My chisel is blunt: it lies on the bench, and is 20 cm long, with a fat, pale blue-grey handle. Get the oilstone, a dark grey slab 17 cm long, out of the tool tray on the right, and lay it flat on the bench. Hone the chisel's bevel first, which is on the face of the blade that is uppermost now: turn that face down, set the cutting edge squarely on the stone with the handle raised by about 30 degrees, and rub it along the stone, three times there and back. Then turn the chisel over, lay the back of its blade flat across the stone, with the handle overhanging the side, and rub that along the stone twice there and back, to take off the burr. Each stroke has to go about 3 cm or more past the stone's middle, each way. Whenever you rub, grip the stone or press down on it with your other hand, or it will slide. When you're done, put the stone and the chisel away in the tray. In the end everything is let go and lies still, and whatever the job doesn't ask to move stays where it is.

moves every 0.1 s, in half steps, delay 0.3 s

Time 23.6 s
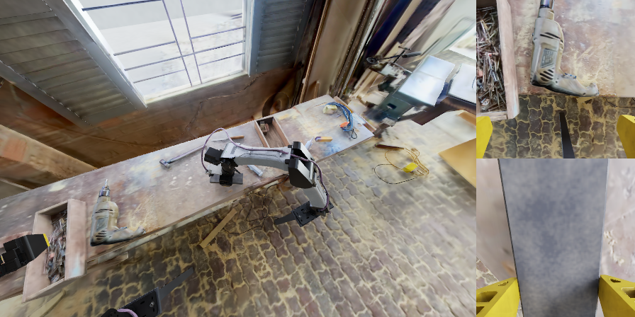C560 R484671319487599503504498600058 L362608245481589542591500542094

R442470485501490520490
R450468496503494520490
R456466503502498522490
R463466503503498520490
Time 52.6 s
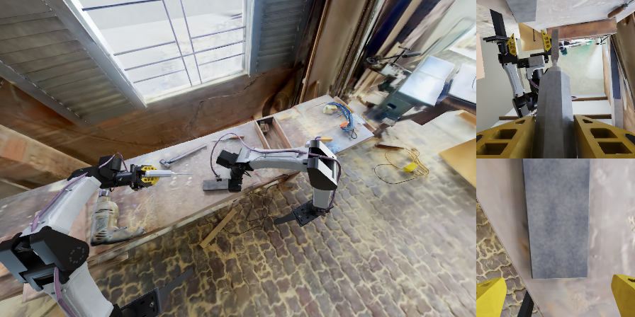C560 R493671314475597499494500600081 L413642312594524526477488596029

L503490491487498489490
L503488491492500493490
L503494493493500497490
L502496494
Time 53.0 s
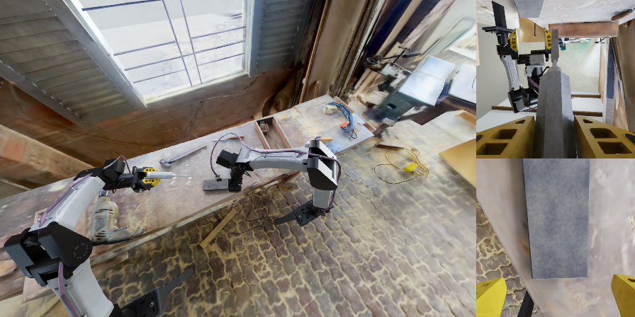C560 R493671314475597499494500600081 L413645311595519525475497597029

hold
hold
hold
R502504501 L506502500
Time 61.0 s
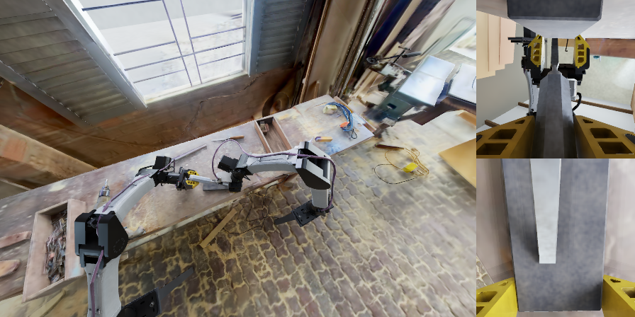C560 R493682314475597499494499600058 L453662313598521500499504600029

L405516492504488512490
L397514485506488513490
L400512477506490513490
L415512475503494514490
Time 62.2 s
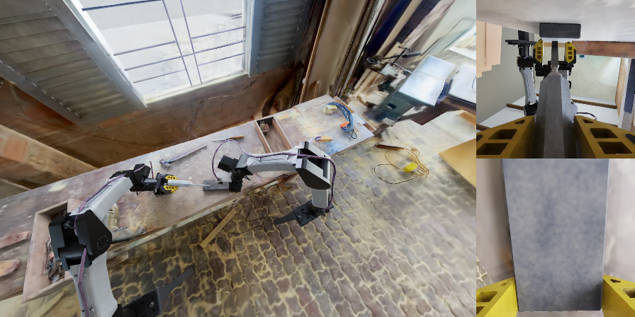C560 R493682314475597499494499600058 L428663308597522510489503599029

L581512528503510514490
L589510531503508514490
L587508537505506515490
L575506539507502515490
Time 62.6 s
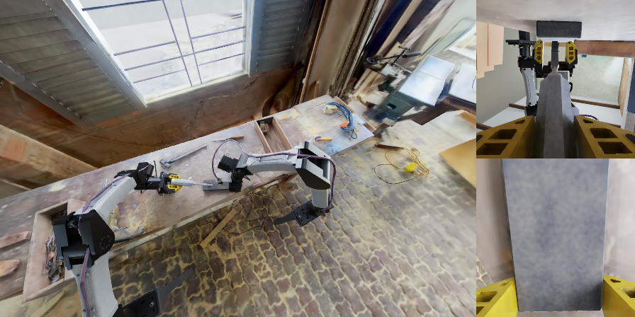C560 R493682314475597499494499600058 L434663309597522507492503600029

L564506539507498515490
L546506536507496515490
L532506533507494515490
L507508526505494515490
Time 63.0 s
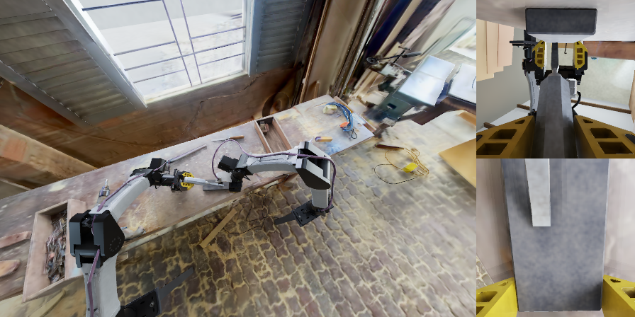C560 R493682314475597499494499600058 L448663311597523501498503600029

L490508520505492515490
L465510513506492513490
L449512506506492513490
L424512497506492513490
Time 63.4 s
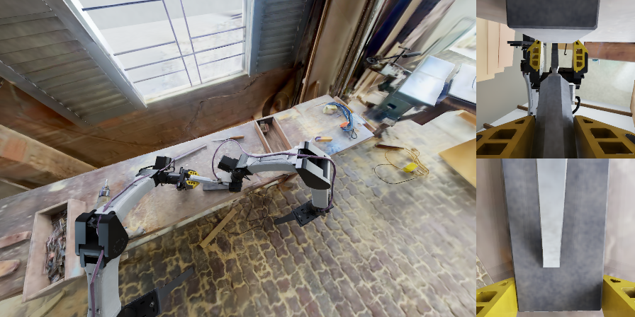C560 R493682314475597499494499600058 L453663313597524500499504600029

L405512492506490513490
L397512485506490513490
L401510480506492513490
L415510477506494513490
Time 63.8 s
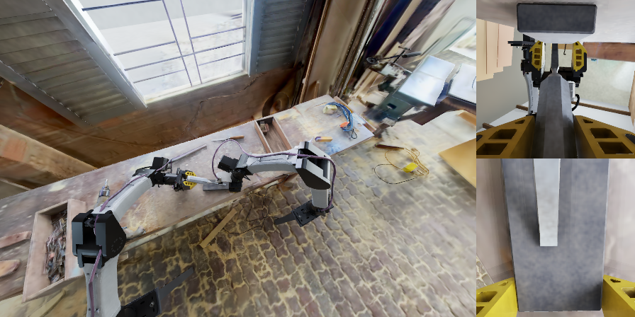C560 R493682314475597499494499600058 L448663312597523502497504600029

L428508475506496513490
L453508483506500513490
L467508486503500514490
L474508488503502514490
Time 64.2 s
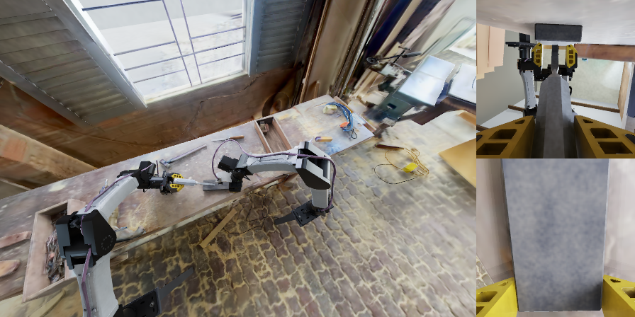C560 R493682314475597499494499600058 L433664310597523508491504599029

L482496496505500504490
L487484500503498497490
L492478505505498493490
L495472507506496489490
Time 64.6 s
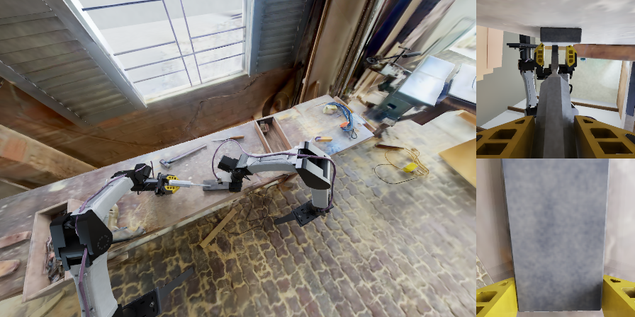C560 R493682314475597499494499600058 L429664308597524509490503599029

L497470507507496488490
L497468509507496488490
L497466509507496488490
L497466509507496486490
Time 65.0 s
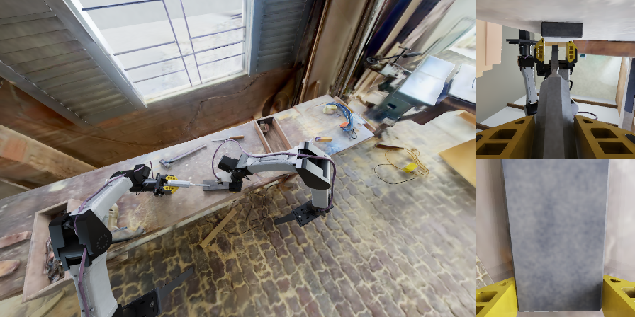C560 R493682314475597499494499600058 L428662308597521510489503599029

L497468509507496488490
L495474509505496491490
L493480506506498496490
L494484504
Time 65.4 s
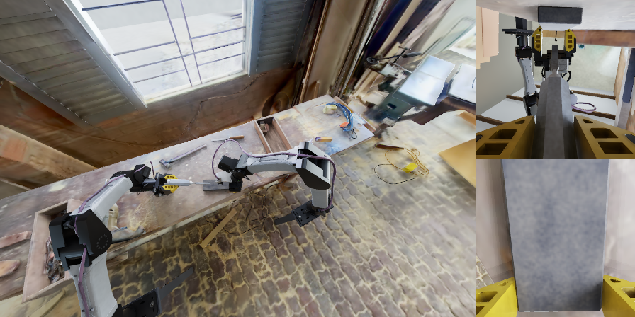C560 R493682314475597499494499600058 L429660308598514511488503599029

L494484504
L493484506
L493484506
L493486506
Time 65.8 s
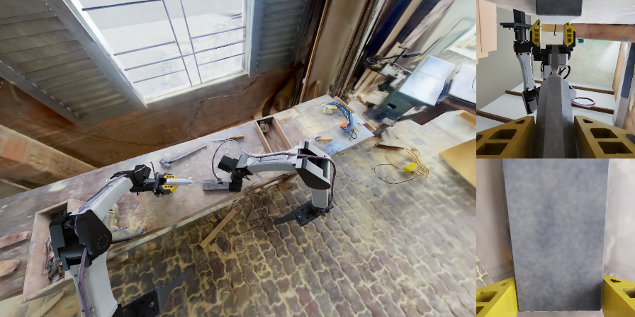C560 R493682314475597499494499600058 L429659308599511512488503599029

L494488504
L497492503
L499494502
L500496500
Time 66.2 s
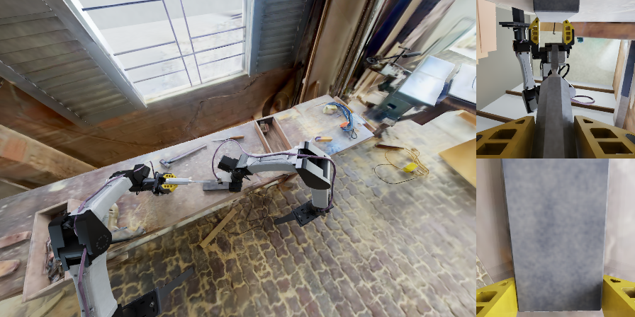C560 R493682314475597499494499600058 L428658309599511512487502599029

hold
hold
L501490498
L501484496499500502490
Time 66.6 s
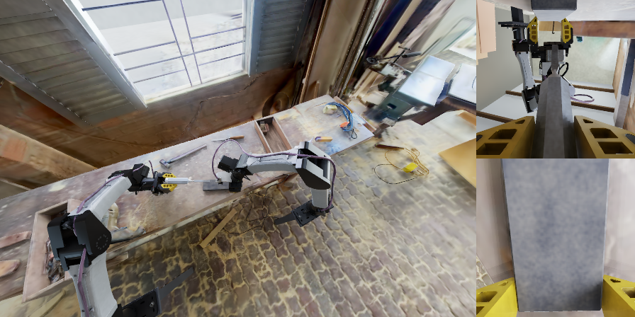C560 R493682314475597499494499600058 L428657309599511513487501599029

L505472498506504507490
L508460496511506511490
R482478502501500509490 L513452499523510519490
R462454505503498520490 L518462496529512526490
R461452507503498520490 L515474493523510524490
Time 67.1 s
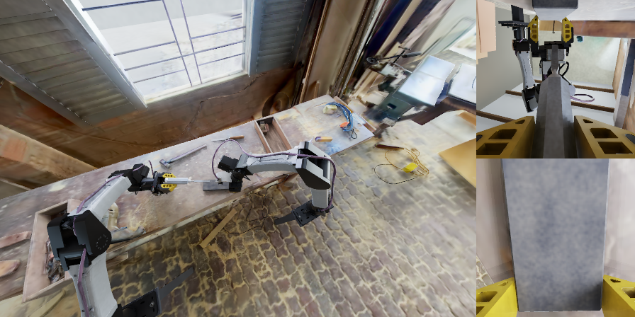C560 R493682314475597499494499600058 L428655309599511513487500599029

R464442510503502520490 L522470493530514528490
R466430511503506520490 L527464497539516532490
R475428516503518520490 L530458499546518536490
R482424521503530520490 L531460497548518537490
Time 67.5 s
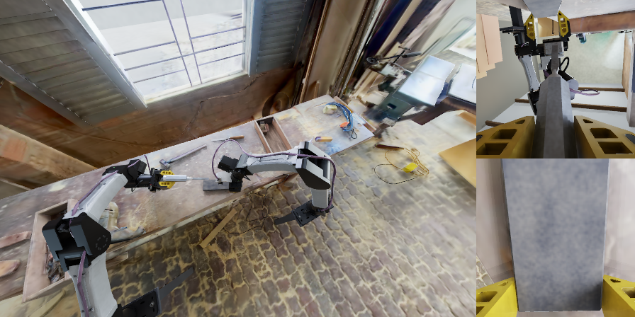C560 R493682314475597499494499600058 L428651310598516512490489599029

R492426527503544520490 L530460499550518538490
R498428533505552521490 L527462502552518537490
R500430540506558524490 L526464503554518537490
R496432545508562524490 L524466505556518538490
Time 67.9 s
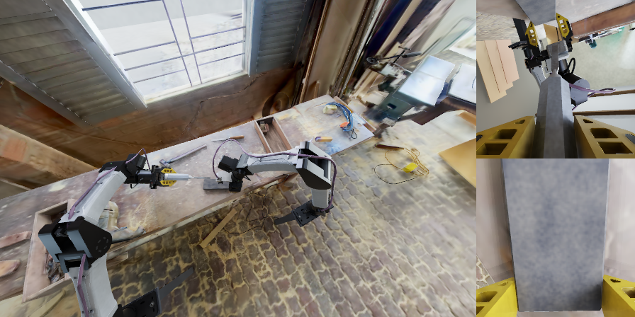C560 R494681314476597500500500600058 L432647311596526508500471596029

R493434547510562525490 L524466505559518537490
R491436548510562525490 L524464509561516538490
R486440544510554525490 L523464513563516536490
R482444542510546525490 L522466515565516537490
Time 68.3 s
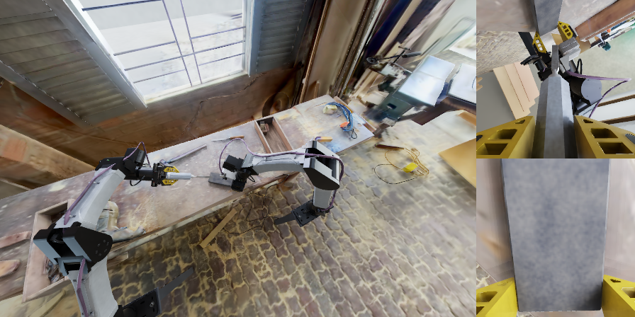C560 R500681317479598505524500597058 L436643311593537507512453587029

R473452537512532524490 L520472514563514536490
R468460533511522521490 L520480516563514536490
R468464529511514521490 L519484518563512536490
R468468529510512519490 L519484522566512535490
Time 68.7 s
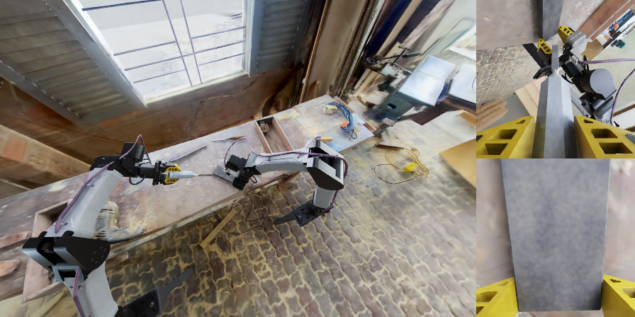C560 R504681319480598510545500589058 L439638311588546509526436572029

R479476522508510514490 L519484524566512535490
R487486517505508508490 L518480526568512534490
R498494512503508503490 L517478528570510535490
R508502507503506499490 L517478528572510535490
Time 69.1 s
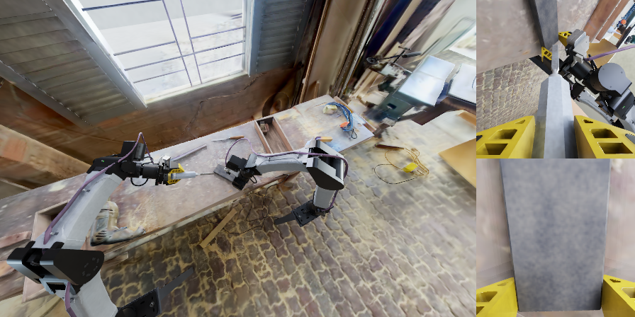C560 R504682320480597511549500587058 L443637310583554514539426555029

R507502509503506499490 L516478532575508534490
R507502509503506499490 L516476536575508534490
R507502509503506499490 L516478538575506532490
R507502509503506499490 L515476540577506533490
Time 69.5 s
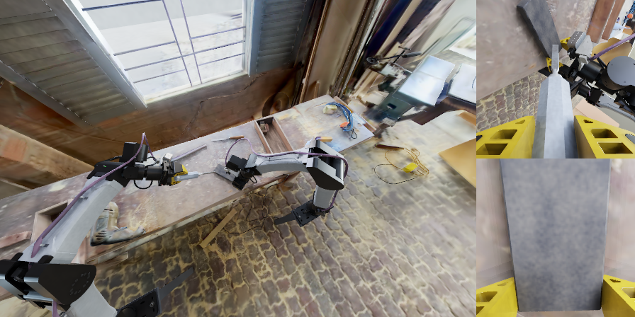C560 R504682320480597511549500587058 L446638310577560521552422534029

R505502508503506499490 L516476538580504532490
R507502509503506499490 L514472542580504532490
R507502509503506499490 L516468544582502531490
R507502509503506499490 L515466546585500530490
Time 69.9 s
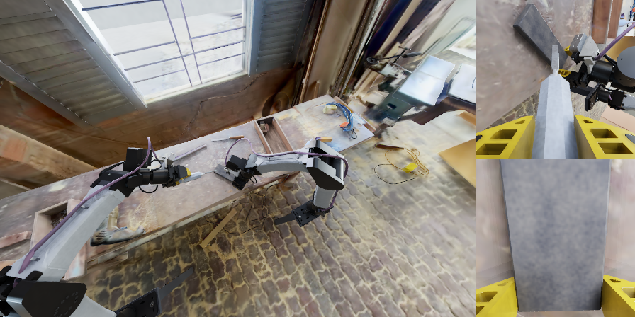C560 R504682320480597511549500587058 L449640309571563530563423512029

R507502509503506499490 L514468544585498530490
R507502509503506499490 L513464545586498528490
R507502509503506499490 L512460547588496527490
R507502509503506499490 L512456547588494527490
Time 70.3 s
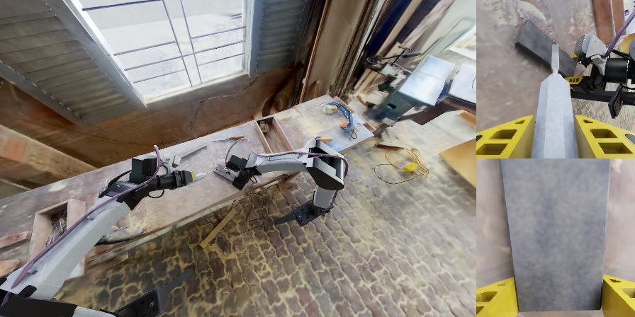C560 R504682320480597511549500587058 L452644308566563541572431491029

R507502509503506499490 L511454545589492525490
R507502509503506499490 L513448545592490524490
R507502509503506499490 L512446543592488522490
R507502509503506499490 L509444540593486520490
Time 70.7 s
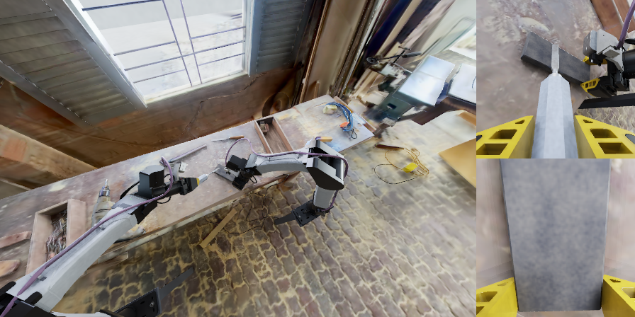C560 R504682320480597511549500587058 L455650308560560553579445473029

R507502509503506499490 L508440537594484518490
R507502509503506499490 L506440536594482516490
R507502509503506499490 L505450532592480515490
R507502509503506499490 L505466527587478513490
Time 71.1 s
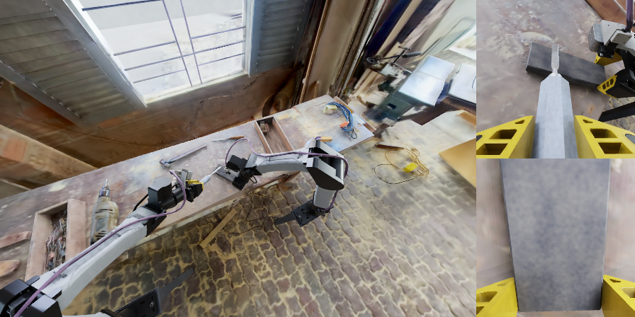C560 R504682320480597511549500587058 L458657307555552566584463459029

R507502509503506499490 L502490518575478511490
R507502509503506499490 L500494513567478508490
R507502509503506499490 L494468517557480502490
R507502509503506499490 L492460516548482497490
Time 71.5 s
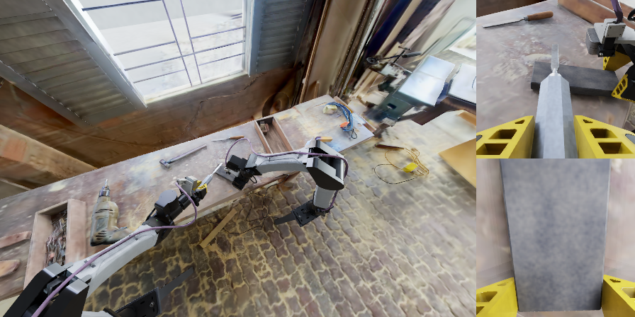C560 R504682320480597511549500587058 L461661307550536578586485452029

R507502509503506499490 L492456516543484495490
R505502508503506499490 L493468512536486494490
R507502509503506499490 L493482506529486496490
R507502509503506499490 L492482504523486496490
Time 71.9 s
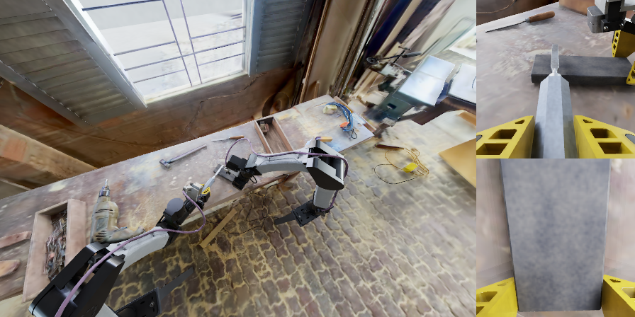C560 R504682320480597511549500587058 L462668307548529583587496451029

R507502509503506499490 L492476505524486494490
R507502509503506499490 L491472507522488493490
R507502509503506499490 L489476507521488495490
R507502509503506499490 L490478505519488494490
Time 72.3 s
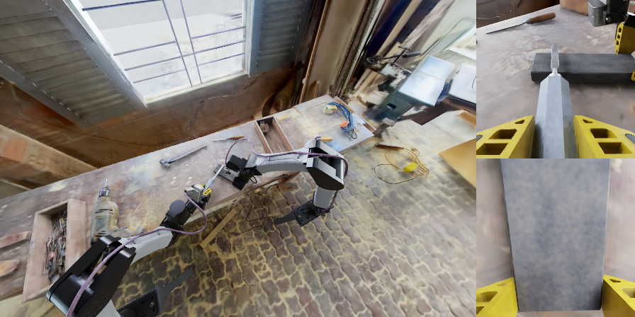C560 R504682320480597511549500587058 L462672307547527584587498451029

R505502508503506499490 L489478507519486494490
R507502509503506499490 L489476507519486494490
R507502509503506499490 L489470507521486495490
R507502509503506499490 L491466507522488493490
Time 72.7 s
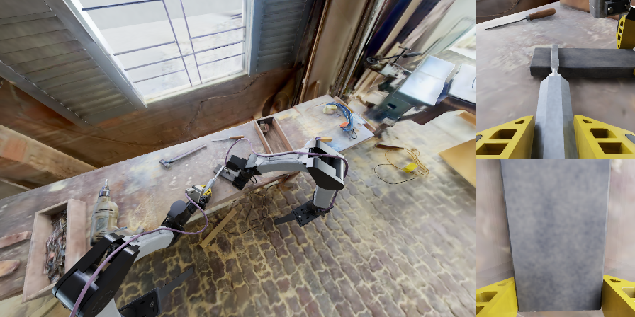C560 R504682320480597511549500587058 L462674306547528584587498451029

R507502509503506499490 L491466507522488493490
R507502509503506499490 L491464507521488495490
R507502509503506499490 L489464507521486495490
R507502509503506499490 L488464508521486495490
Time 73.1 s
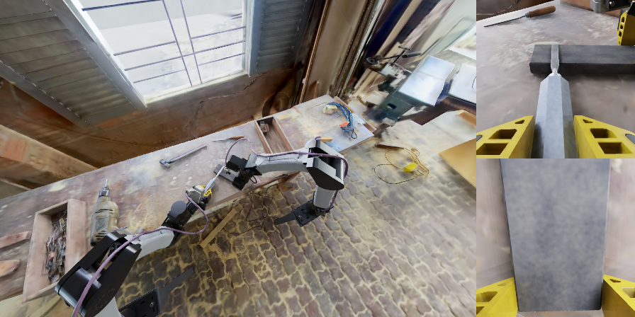C560 R504682320480597511549500587058 L462675306547528584587498451029

R507502509503506499490 L490464509519488494490
R507502509503506499490 L492464510519490494490
R507502509503506499490 L495464509517494494490
R507502509503506499490 L499468508515496495490
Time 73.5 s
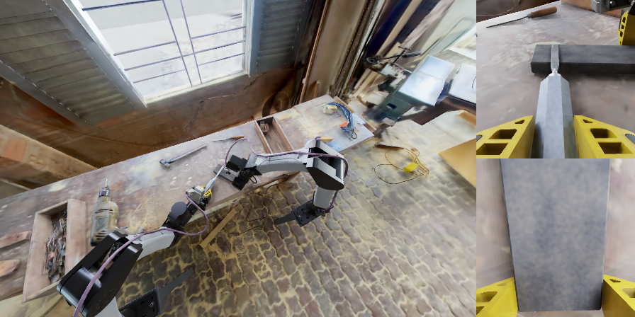C560 R504682320480597511549500587058 L462675306546527585588499453029

R505502508503506499490 L500476504510498495490
R507502509503506499490 L503484503506500496490
R507502509503506499490 L504492501
R507502509503506499490
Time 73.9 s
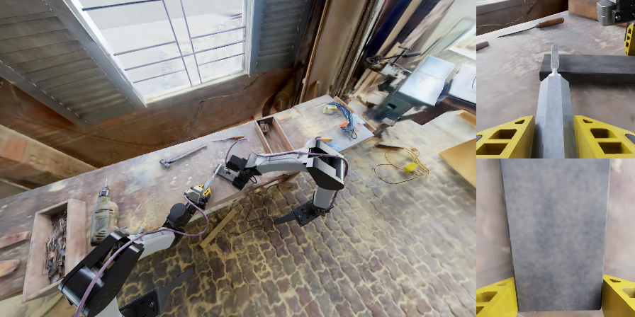C560 R504682320480597511549500587058 L461672307542521588590500456029

R507502509503506499490
R507502509503506499490
R507502509503506499490
R507502509503506499490 L501512496495502502490
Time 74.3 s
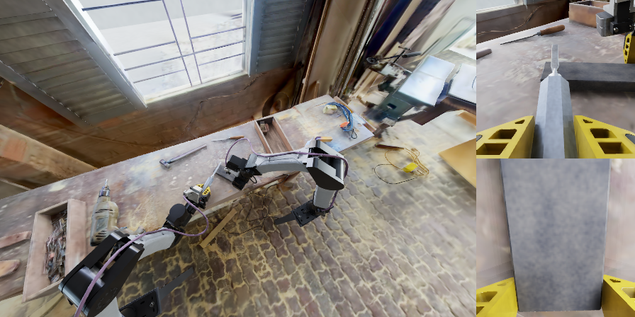C560 R504682320480597511549500587058 L461671308542519589590500457029

R507502509503506499490 L502524494490502505490
R507502509503506499490 L500532494485502505490
R507502509503506499490 L499542491482502508490
R507502509503506499490 L498544489479502509490
R507502509503506499490 L498546489479502509490
R507502509503506499490 L505536487485502507490
R507502509503506499490 L511524487490504505490
R507502509503506499490 L527520480490508503490
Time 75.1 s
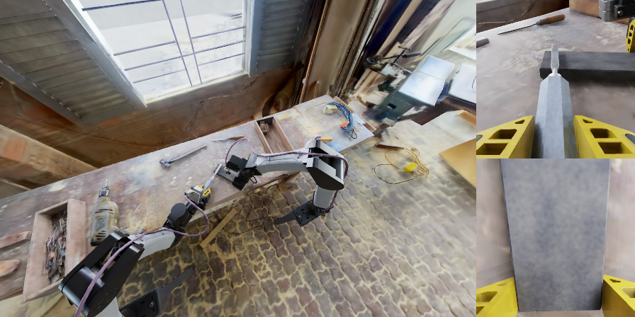C560 R504682320480597511549500587058 L461674307542525587590500457029

R507502509503506499490 L540520474490510503490
R507502509503506499490 L551520466490514503490
R507502509503506499490 L560520460492516505490
R507502509503506499490 L560520458492518505490
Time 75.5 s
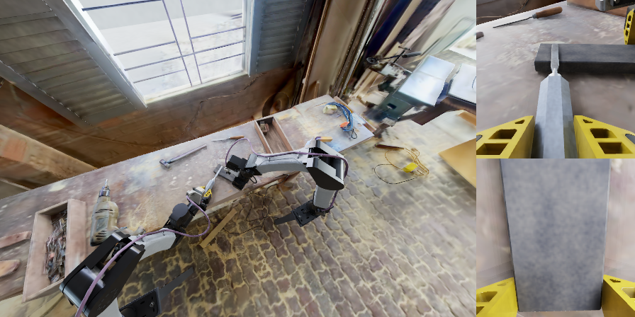C560 R504682320480597511549500587058 L463676305543527586589501455029

R507502509503506499490 L558520458492518505490
R507502509503506499490 L551520459490516505490
R507502509503506499490 L546520462492514505490
R507502509503506499490 L535520470492512505490
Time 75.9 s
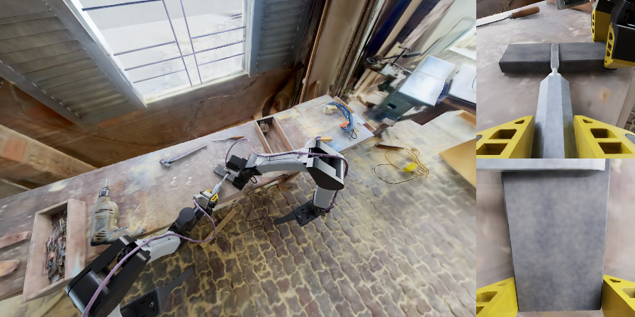C560 R504682320480597511549500587058 L472676300550527582586501448029

R507502509503506499490 L524518477492510505490
R507502509503506499490 L506520489492504505490
R507502509503506499490 L494520498492502505490
R507502509503506499490 L480520508492498505490
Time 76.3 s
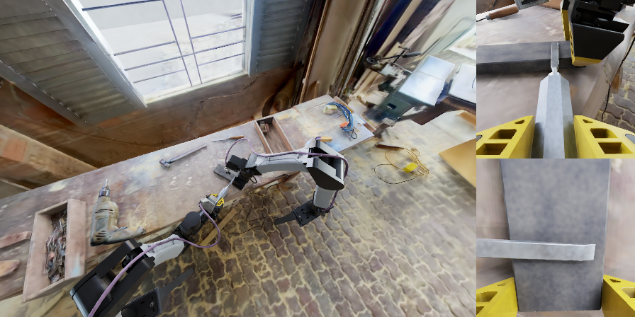C560 R504682320480597511549500587058 L479676295555527579582501443029

R507502509503506499490 L466520517492494505490
R507502509503506499490 L452520525490490505490
R507502509503506499490 L435520538490484505490
R507502509503506499490 L423520542492482505490
R507502509503506499490 L421520541492480505490
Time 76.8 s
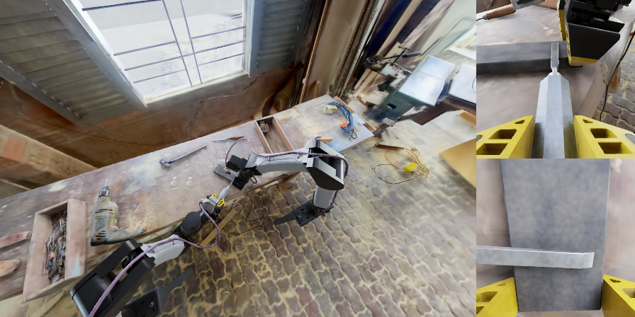C560 R504682320480597511549500587058 L479676295555527579582500442029

R507502509503506499490 L427520535492482505490
R507502509503506499490 L436520529492484505490
R507502509503506499490 L449520522492488505490
R507502509503506499490 L458520516492490505490
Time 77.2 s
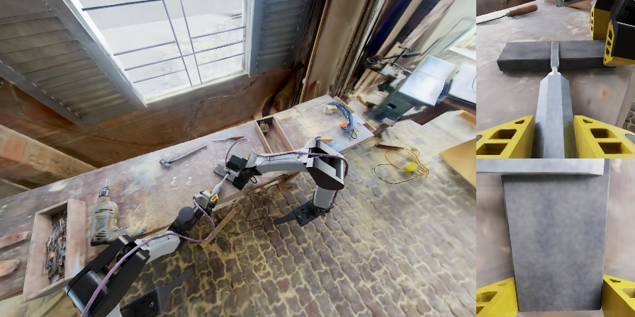C560 R504682320480597511549500587058 L470677301549528583586500449029

R507502509503506499490 L474520505492494505490
R507502509503506499490 L487520500490496505490
R507502509503506499490 L506520489490500505490
R507502509503506499490 L520520482490504505490
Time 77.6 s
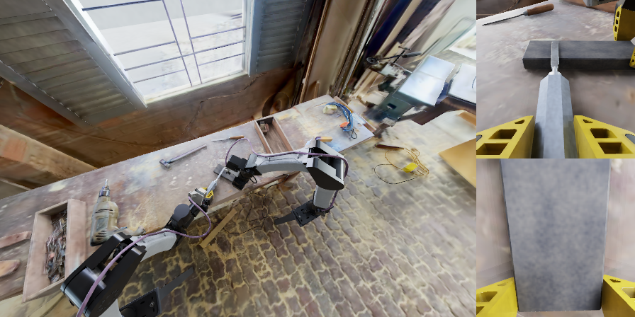C560 R504682320480597511549500587058 L464677304545528585588500453029

R507502509503506499490 L533522474492508505490
R507502509503506499490 L552522464492512505490
R507502509503506499490 L561522457490516505490
R507502509503506499490 L560522454490516505490
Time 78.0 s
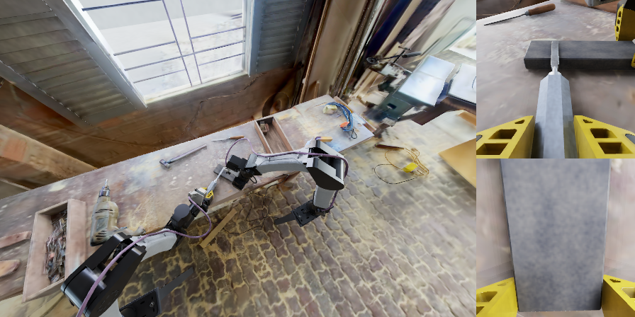C560 R504682320480597511549500587058 L465677304545528585588500453029

R507502509503506499490 L550522459490514505490
R507502509503506499490 L544522463492514505490
R507502509503506499490 L532522471490510505490
R507502509503506499490 L522522476490508505490
